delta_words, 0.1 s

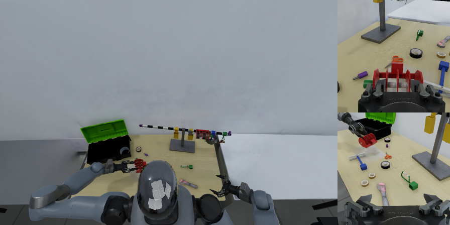R 269 1040 296, -67 57 47, 57 0 82, 103. L -305 1149 461, 81 51 28, 34 -1 -94, 50. Camera 1242, -2 74 68, 100 3 0

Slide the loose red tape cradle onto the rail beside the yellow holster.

R right 0 L up 2 away 1 tipaway 0 close 42
